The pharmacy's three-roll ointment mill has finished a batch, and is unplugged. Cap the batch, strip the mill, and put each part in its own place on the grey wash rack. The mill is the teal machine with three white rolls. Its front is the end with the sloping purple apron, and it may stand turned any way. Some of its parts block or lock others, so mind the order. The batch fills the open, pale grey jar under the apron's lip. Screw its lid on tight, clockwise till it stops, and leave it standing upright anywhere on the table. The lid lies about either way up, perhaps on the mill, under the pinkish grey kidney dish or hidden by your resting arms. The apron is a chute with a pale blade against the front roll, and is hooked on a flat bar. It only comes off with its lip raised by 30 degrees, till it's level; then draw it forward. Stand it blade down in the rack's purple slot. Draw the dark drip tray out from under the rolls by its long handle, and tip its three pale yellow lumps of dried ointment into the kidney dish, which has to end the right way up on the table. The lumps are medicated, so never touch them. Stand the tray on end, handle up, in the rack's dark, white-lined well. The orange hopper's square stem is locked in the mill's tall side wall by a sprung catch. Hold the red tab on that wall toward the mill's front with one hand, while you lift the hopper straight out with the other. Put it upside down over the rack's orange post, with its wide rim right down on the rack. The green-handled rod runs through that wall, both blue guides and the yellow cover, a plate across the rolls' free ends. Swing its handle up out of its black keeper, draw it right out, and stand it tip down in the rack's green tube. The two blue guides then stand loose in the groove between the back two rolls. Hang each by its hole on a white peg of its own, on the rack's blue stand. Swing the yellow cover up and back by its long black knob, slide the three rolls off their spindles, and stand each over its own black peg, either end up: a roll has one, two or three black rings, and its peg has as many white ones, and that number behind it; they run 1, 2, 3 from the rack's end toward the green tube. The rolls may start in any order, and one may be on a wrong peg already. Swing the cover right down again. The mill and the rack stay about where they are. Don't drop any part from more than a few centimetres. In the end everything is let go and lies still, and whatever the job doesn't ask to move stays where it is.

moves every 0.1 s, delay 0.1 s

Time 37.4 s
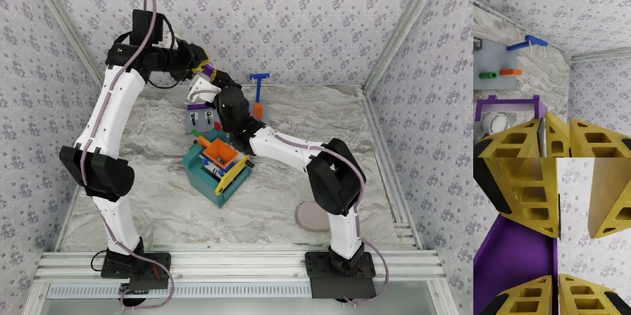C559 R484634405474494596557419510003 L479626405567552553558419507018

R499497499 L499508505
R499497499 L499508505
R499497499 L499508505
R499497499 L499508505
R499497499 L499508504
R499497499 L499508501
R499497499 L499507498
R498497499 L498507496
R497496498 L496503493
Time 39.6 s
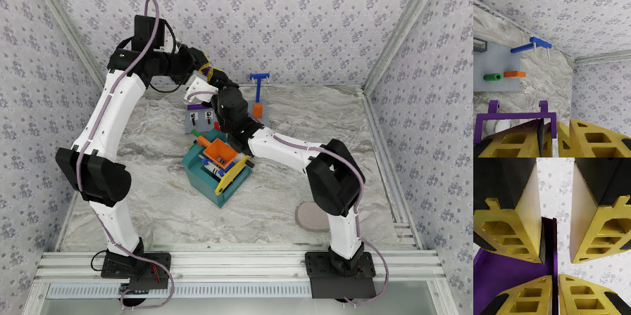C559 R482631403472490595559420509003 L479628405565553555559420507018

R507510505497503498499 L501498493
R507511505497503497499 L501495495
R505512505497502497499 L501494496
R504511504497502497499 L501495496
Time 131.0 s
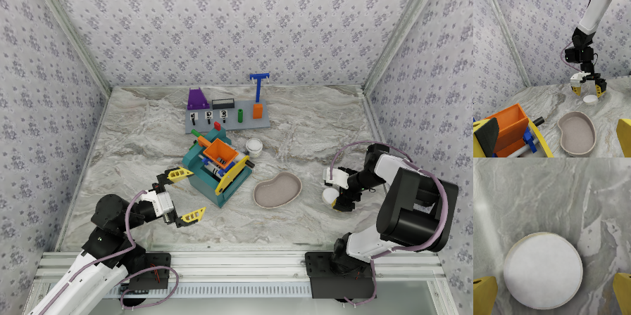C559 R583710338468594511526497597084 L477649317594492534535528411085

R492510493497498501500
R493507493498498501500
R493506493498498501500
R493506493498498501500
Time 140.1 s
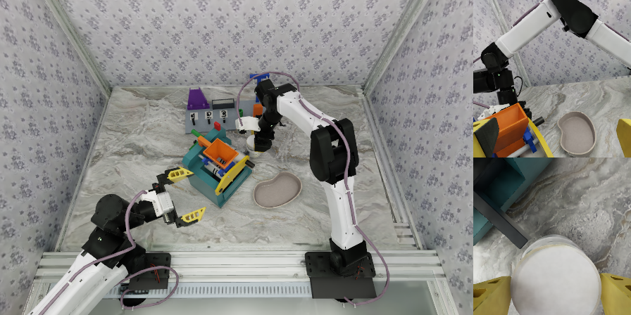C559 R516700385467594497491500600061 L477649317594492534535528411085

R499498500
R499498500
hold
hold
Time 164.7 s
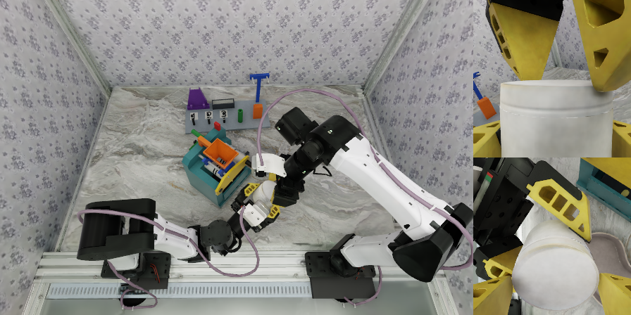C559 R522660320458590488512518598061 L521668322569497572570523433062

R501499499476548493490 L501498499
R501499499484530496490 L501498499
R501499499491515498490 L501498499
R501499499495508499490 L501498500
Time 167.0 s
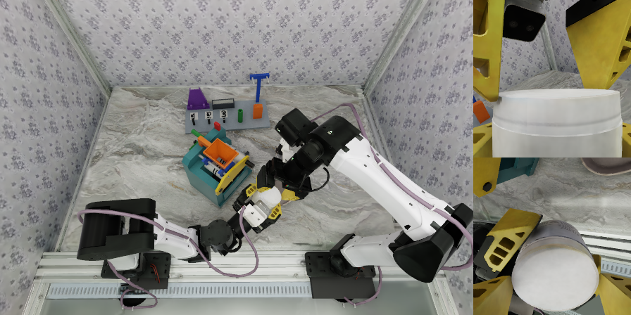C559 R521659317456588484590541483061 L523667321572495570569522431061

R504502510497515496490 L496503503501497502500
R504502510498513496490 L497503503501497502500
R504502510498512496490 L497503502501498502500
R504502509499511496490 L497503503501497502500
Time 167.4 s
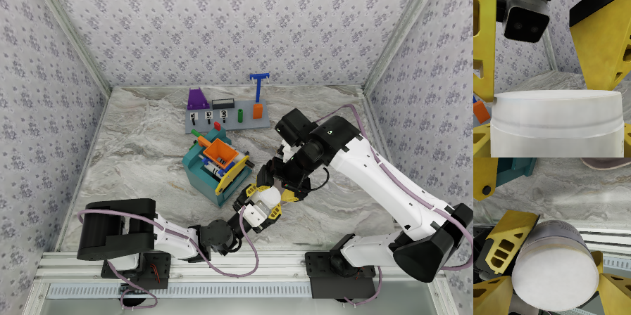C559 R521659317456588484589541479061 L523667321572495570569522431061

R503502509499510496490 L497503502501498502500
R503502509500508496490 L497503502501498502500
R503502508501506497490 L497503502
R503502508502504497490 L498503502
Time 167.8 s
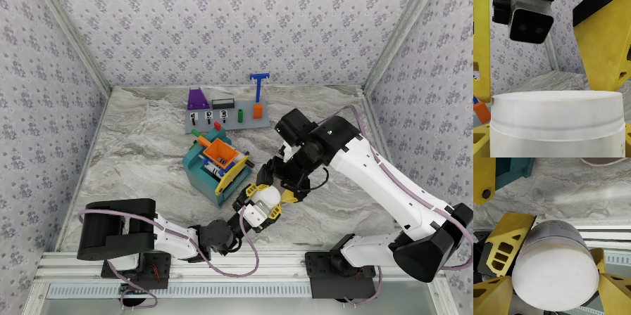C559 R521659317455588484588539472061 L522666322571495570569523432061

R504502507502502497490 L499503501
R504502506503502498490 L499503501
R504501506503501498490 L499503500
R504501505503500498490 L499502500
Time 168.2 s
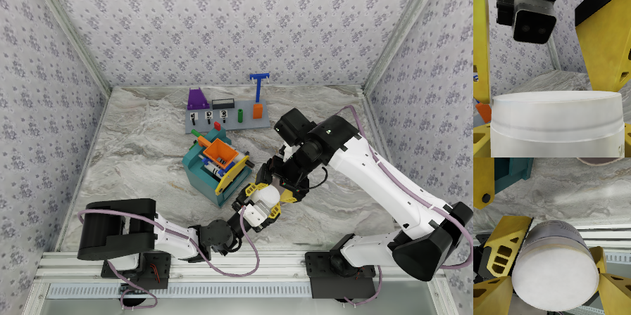C559 R521660318456588484587538470061 L522667322570495571570524432061

R504501504503500498490 L500502499
R504501504503499498490 L500502500
R504501503503499498490 L500502499
R504500503503499498490 L500502500
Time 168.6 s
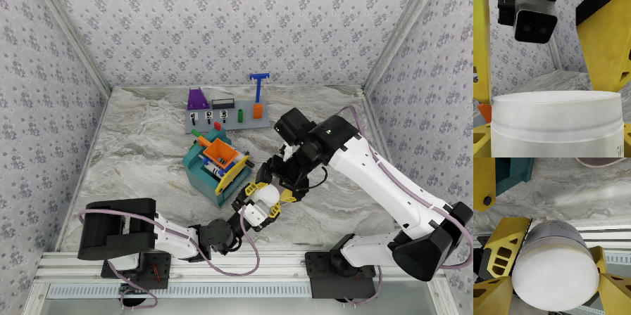C559 R520660318456588484587538470061 L522667323570495571570525433061

R504500503502499498490 L500502500
R504500502502499498490 L500502499
R504500502 L500502499
R504500501 L500502499
R504500501 L500502499
R504500501 L500502499
R504500501 L500502499
R504500501 L500502499
R504500501495514496490 L500502499
R504500501487529494490 L500502499
R504500501481543492490 L500502499
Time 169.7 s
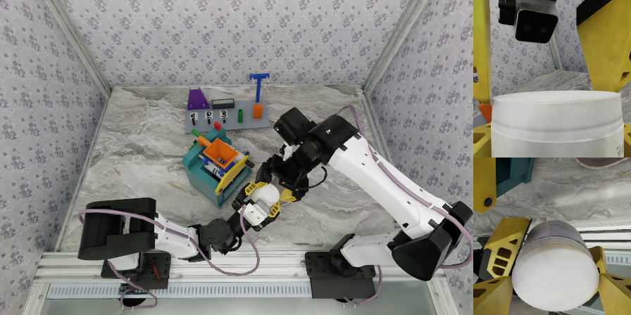C559 R521660319456589485587537466061 L522667323570495571570524433062

R503500500476551492490 L500502499
R502499499473555492490 L499502499
R500498497471558493490 L499502499
R499498496477545496490 L498503500
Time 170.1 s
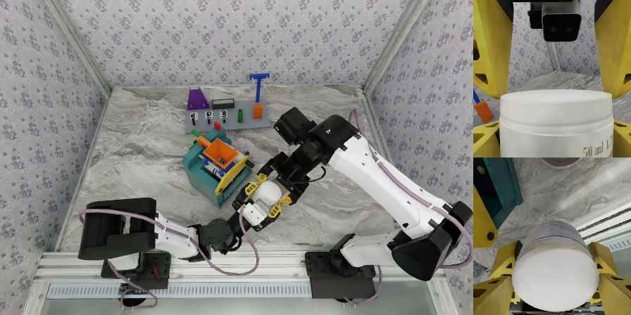C559 R522660320459591488568521430061 L522666323571495571570522432063

R498497494482531499490 L498503500
R496496492487518502490 L499504500
R495496491489513503490 L499504500
R495496491490511503490 L499503500
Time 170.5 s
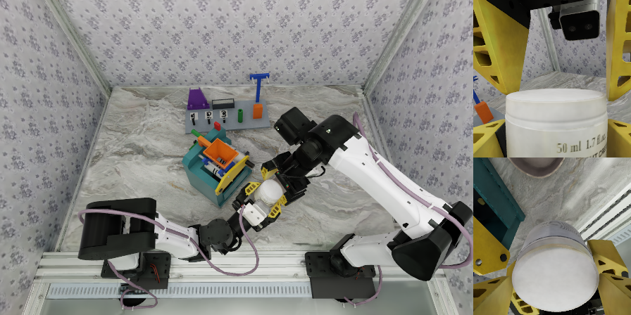C559 R523661321461592490549512414061 L522666322571494571570522432063

R495495491490510504490 L498504501
R495495491491508504490 L498504501
R495495491492507504490 L499504501
R494495492493504505490 L499504501
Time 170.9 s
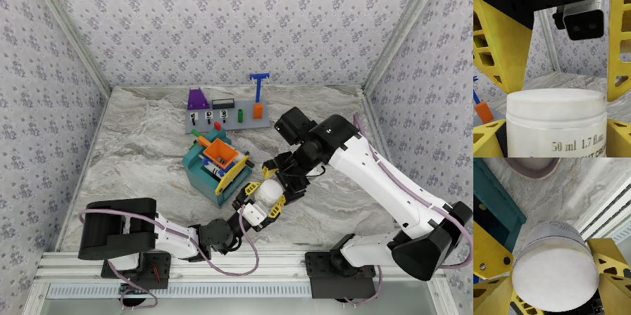C559 R523661321461592490543509410061 L522666322571494571570522432062

R494496492495502504490 L499504501
R495496493496501504490 L499504501
R495497493497499504490 L499504501
R495497494498498504490 L499504501
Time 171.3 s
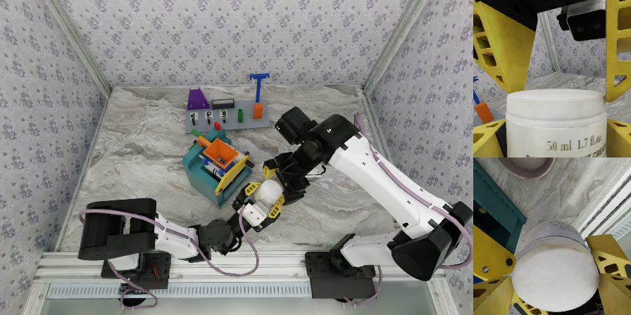C559 R523661321460591489539506408061 L522666322571494571570522432062

R495497494499497504490 L499504501
R496497494499497503490 L499504501
R496497495500496503490 L499505501
R496498495500496503490 L499505501
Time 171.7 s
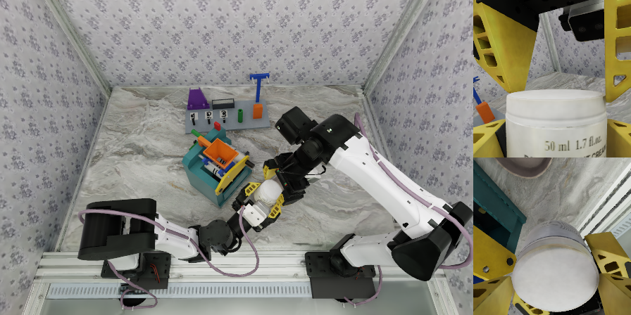C559 R523661321460591489538505408061 L522666322570494571570523433062

R496498495500496503490 L500504501
R497497495500496503490 L500504500
R497497496500496502490 L500504500
R497497496500496502490 L501504500
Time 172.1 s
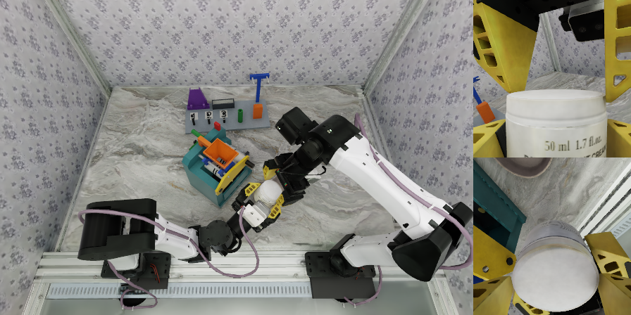C559 R523661321459590489538506408061 L522666322570494571570523433062

R497497496500497502490 L501504500
R498497497500497502490 L500504500
R498497497500497502490 L500504500
R498497497500497502490 L501504500
R498498497500497502490 L501504500
R498498498500497502490 L501504500
R498498498500497502490 L501504500
R498498498 L501504500
R498498498 L501504500
R498498498 L501504500
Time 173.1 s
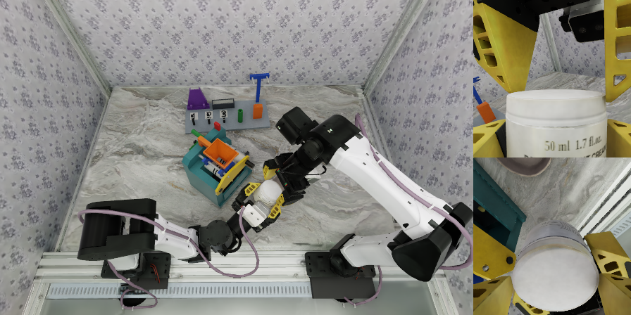C559 R523661321458590488538506408061 L522666322570494571570523433062

R498498498 L501504500
R499498498 L501504500
R499498498 L501504500
R499498498 L501504500
R499499498 L501504500
R499499498 L501504500
R499499498 L501504500
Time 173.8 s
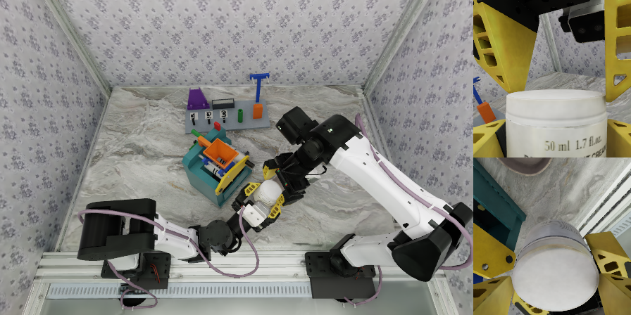C559 R522660321458590488539506408061 L522666322570494571570523433062

R499499498 L501504500
R499499498500499500514 L501504500
R499499498500500500511 L501504500
R499499498500500500509 L501504500
R508505507504503494500 L501497499
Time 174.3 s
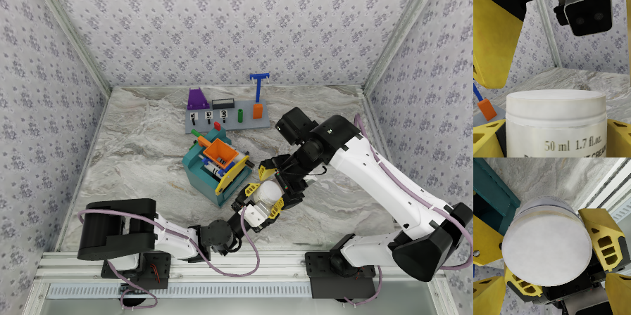C559 R519658317452586482542505409072 L522669322570498572569526433062

R513509514506504490500 L502490498500501494500
R514511515507505489500 L502489497500501494500
R513514514506505489500 L502489498500501494500
R511517513506504489500 L502489498500501494500
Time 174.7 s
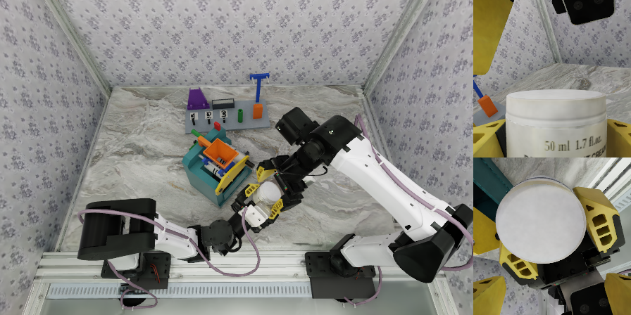C559 R518657317450585482543505410071 L521670323570499572569527433062

R509518511505504490500 L502489498500501494500
R509517511505504491500 L502490498500501495500
R508517511505504491500 L502493498500501496500
R508516511505504491460 L502495498
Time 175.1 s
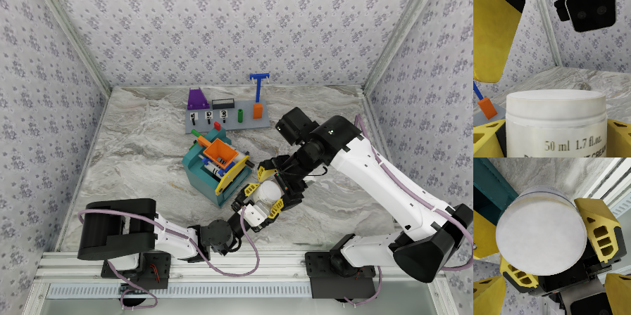C559 R519658317451586482542505409071 L521668323570497572570525433062

R508516511505503492460 L502497499
R508515511505503492460 L501498500
R508515511505503492469
R507513510505503492479
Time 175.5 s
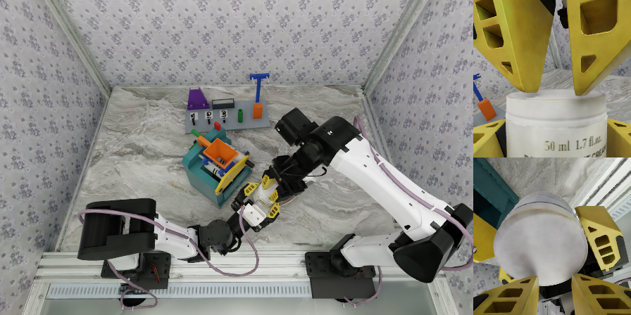C559 R519659318453587484542506409003 L521667323570496572570524433062

R506510508504503494500
R506509506503502494500
R506507505502502495500 L501497500
R504504504502501497500 L501495500
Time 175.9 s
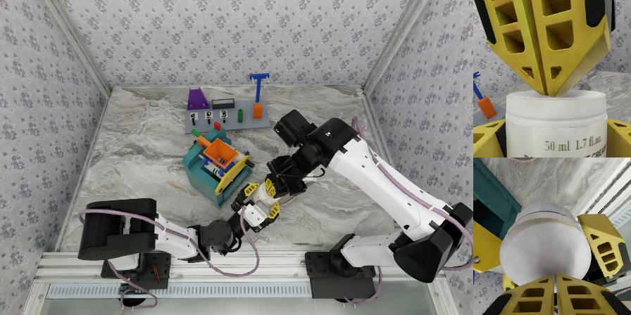C559 R520661319456589486540506409000 L521668323570497572570525433062

R502502502 L501495500
L501495500
L501495500
L501495500
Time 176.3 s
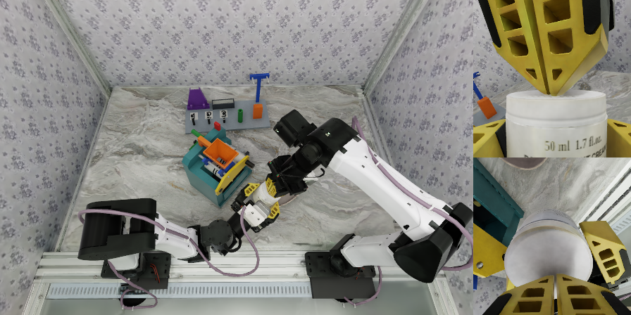C559 R521661319457589487540506408000 L521668323570497572570525433062

L501495499
L501495499
L501495500
L501495500
L501495500
L501495500
L500495500
L501495500
L501495500
R502497501 L500495500
R504494502 L500496500
R503494502499500501540 L501496500
R502494501499500501540 L501496500
R501494500500499501540 L501496500
R500494499500498501540 L501498499
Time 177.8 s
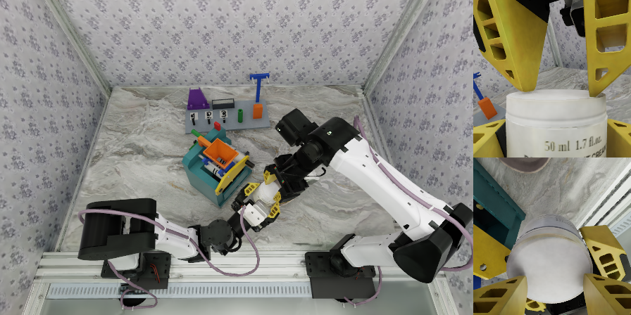C559 R522661321457590488538507408047 L522668323570497572570524433062

R500495498499498501540 L500498500
R501496495498498500523 L498498502
R502497493497498499507 L497499504
R500497495 L496506504499498503500
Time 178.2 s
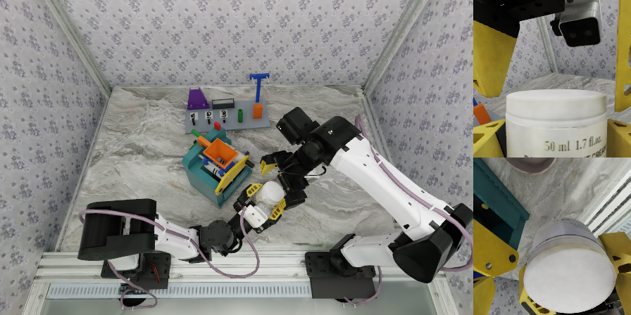C559 R522661321457590489539508408088 L523664321572492569569521431062

R498496498 L494518503498498508500
R497496500 L494519503498498508500
R496496501 L495519502499499508500
R496496500 L496518500499500508500
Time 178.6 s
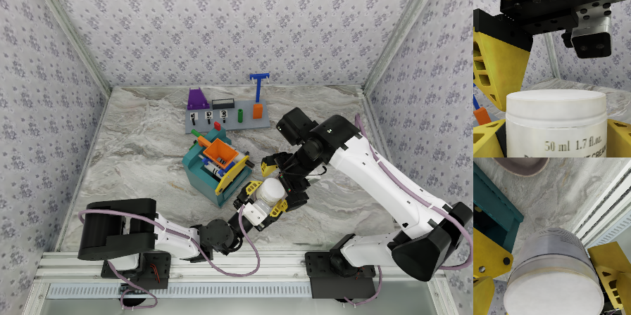C559 R523661320458590487539505408088 L523663322570490571571519432062

R497497500 L497518499499500508500
R498498500 L498515499499500507500
R498498501 L500510499499500505500
L500506499500500503500
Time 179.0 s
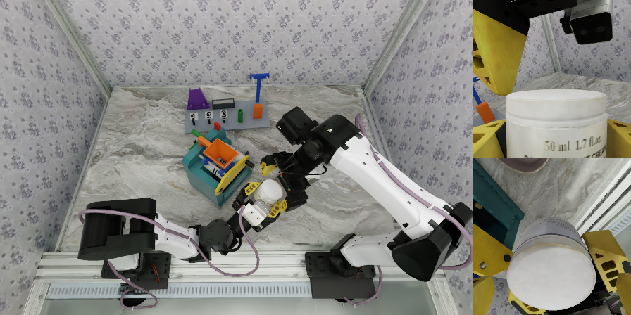C559 R522660320458590487540505408088 L522666322570495571570523433062

L500502499
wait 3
R499503501
R498506501
R498507501
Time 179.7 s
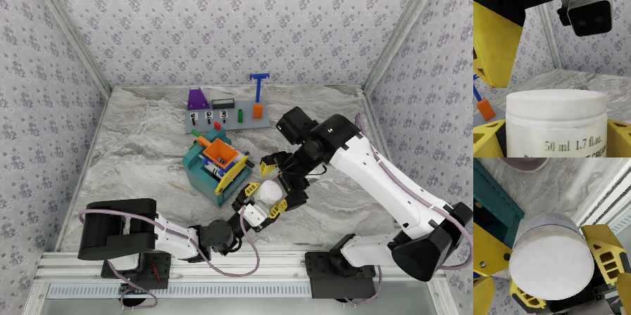C559 R522660320457589487540506409088 L522667322570496571570524433062

R498510501
R499513501
R500514500
R500511500
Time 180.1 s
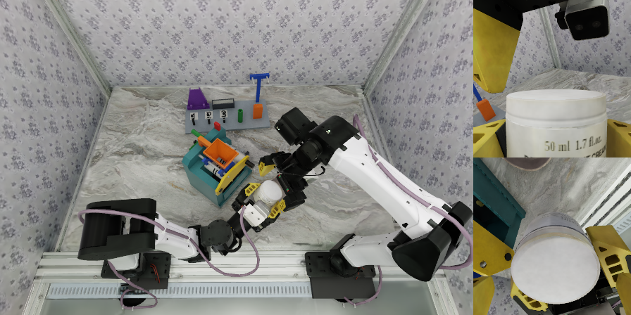C559 R521661321457589488540507409088 L522667322570496571570524433062

R500508500
R501507500
R502507500
R502507499
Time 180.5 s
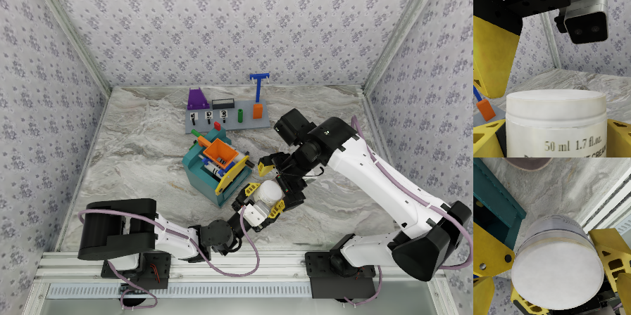C559 R521662321457589488541507409088 L522667322570496571570524433062

R502505499
R501502500
hold
hold
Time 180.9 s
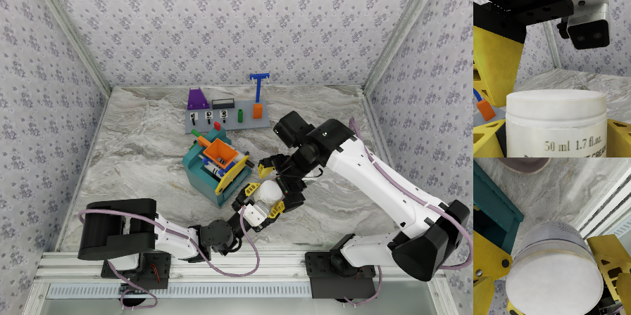C559 R521664321457589487540506409088 L522667322570496571570524433062

hold
hold
R501499500500500500460
R501499500500500500460
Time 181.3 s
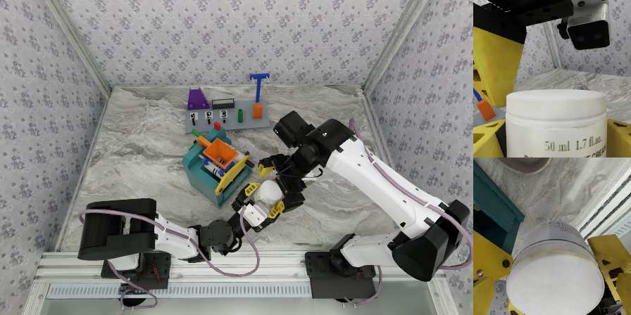C559 R521664321457589487540506409070 L522667322570496571570524433062

R501499500500500500460
R501499500500500500460
R500499500500500500460
R500499500500500500460
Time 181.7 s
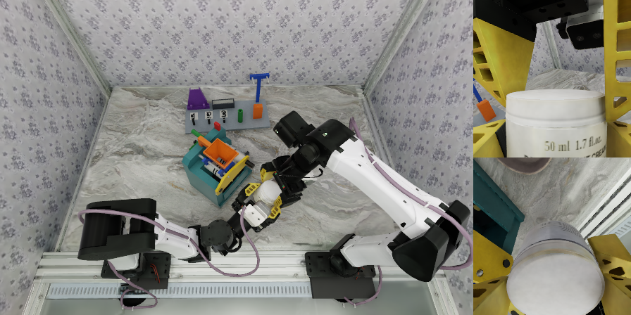C559 R521664321457589487540506409061 L522667322570496571570524433062

R500499499
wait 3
L500500500500500500528
L500500500500500500528
L500501500499500501517
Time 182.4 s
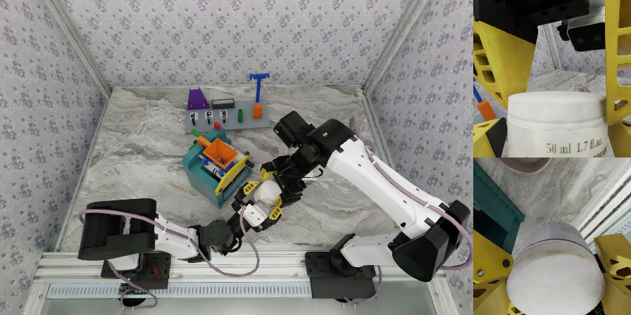C559 R521664321457589487540506409061 L522666322570494571571523433089

L501504500
L501505500
L501508500499501503500
L494509490499501504500
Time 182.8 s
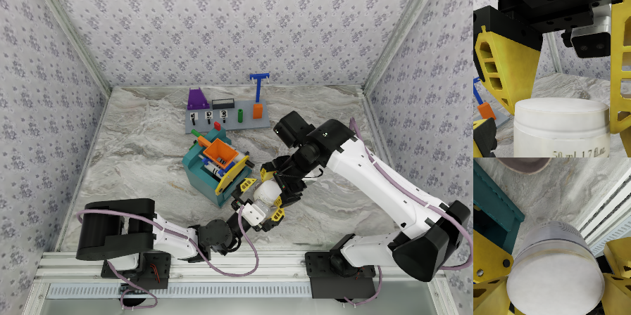C559 R521664321457589487540506408061 L522665322570493571571522433089

L488509480500502504500
L479509472500501504500
L475507469
L471505472
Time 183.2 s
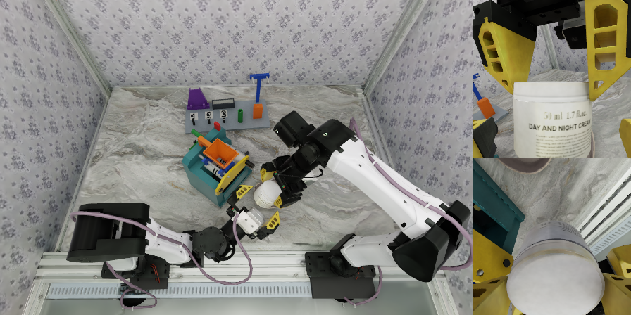C559 R521664321457589487540506408061 L517667315572496569568523431089

L469503474
R513505507501500498490 L478500484
R525511515502501495490 L487498494501497499500
R529513516502500494490 L494497501501497499500
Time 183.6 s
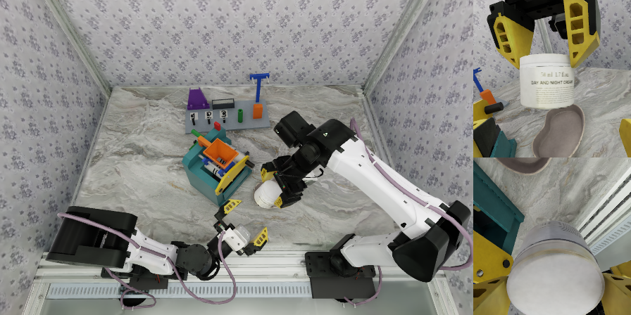C559 R523664322457590488538506408061 L510668308571497570569523431089

R534517516502499492490 L496499501
R536520515502497491490 L497499500
R540523517501497490490 L498499499
R542525518501496489490 L498499499
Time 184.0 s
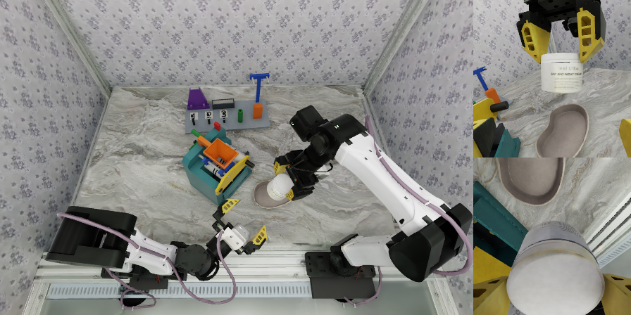C559 R534667328462592493534507406061 L509668309570496571570523432089

R542526518500495489490
R542528518499495489490
R543529518499495488490
R543528518499495488490
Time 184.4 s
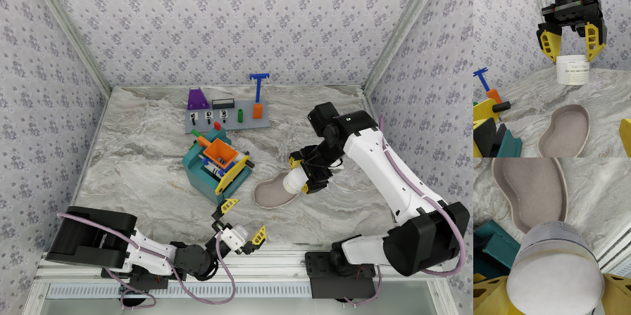C559 R545671334469595495534507406061 L509668309570496571570524432089

R543528519499495488490
R543528520500495489490
R543528521500495489490
R543528523501495489490
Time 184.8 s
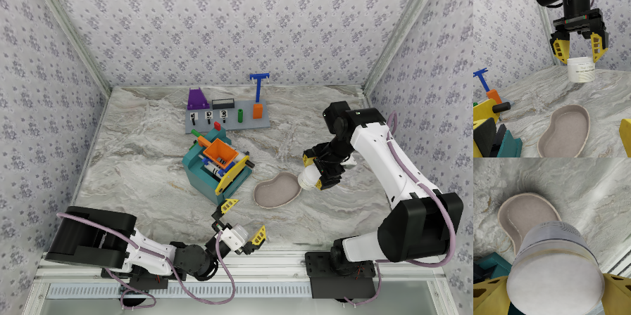C559 R559677340477597496533503406061 L509668308570496571570524432089

R543528524501495489490
R543528525501495489490
R544527525501495489490
R545527525501495488490
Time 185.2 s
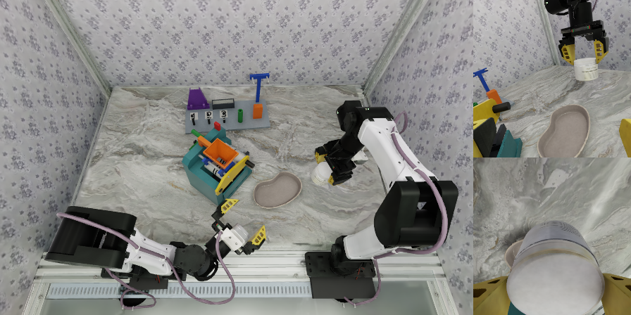C559 R569682345484599497533502406061 L509668308570496571570524432089

R545526526502496488490
R543523526502496489490
R540524525502496489490
R536524524502496490490
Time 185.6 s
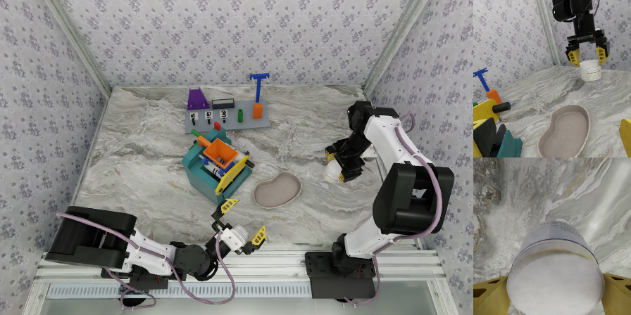C559 R581689350492600497533500405061 L509668308570496571570524432089

R530521522502496491490
R522522518502496493490
R515523514502496495490
R511522510501497496490
